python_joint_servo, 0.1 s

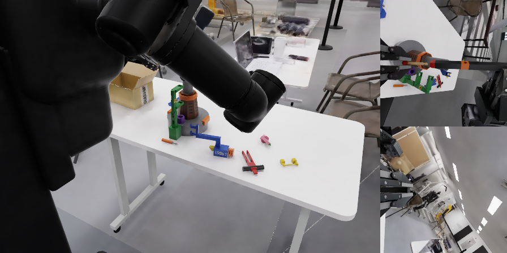R joints -40 -33 65 -109 -73 -16 -19, 512 67 406, 75 65 16, 62 -59 -52, 12. L joints 95 115 72 -95 68 4 -40, 470 179 248, 17 -83 -53, -95 -29 14, 9. Camera -345 -555 631, 70 48 -52, 56 -83 -1
right.servo_j([-0.707, -0.567, 1.142, -1.911, -1.276, -0.282, -0.337])
right.gripper.move(0.012)
left.servo_j([1.658, 2.008, 1.248, -1.650, 1.179, 0.067, -0.706])
left.gripper.move(0.009)

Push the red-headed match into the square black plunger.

right.gripper.move(0.000)
left.servo_j([1.649, 2.008, 1.251, -1.656, 1.183, 0.076, -0.707])
left.gripper.move(0.000)
